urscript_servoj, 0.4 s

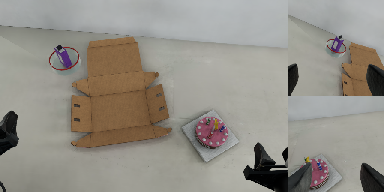R joints 0 22 -10 10 15 -1, 208 -291 203, 91 2 -41, -4 -99 -14, 58. L joints 9 16 -13 -7 19 -12, 202 323 244, 95 12 -30, 22 -93 31, 83. Camera 21 -21 713, 51 5 -86, 9 -100 0
servoj([-0.0067, 0.3844, -0.1669, 0.1755, 0.2646, -0.0194]) # right
rq_move(106) # right
servoj([0.1507, 0.2859, -0.2299, -0.1156, 0.3337, -0.2158]) # left
rq_move(41) # left

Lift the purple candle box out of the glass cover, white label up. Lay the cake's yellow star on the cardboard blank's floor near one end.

servoj([0.3064, 0.7981, -0.3847, -0.3537, 0.4117, 0.7149]) # right
rq_move(183) # right
servoj([0.1591, 0.5474, -0.4504, -0.1773, 0.4275, -0.4833]) # left
rq_move(89) # left
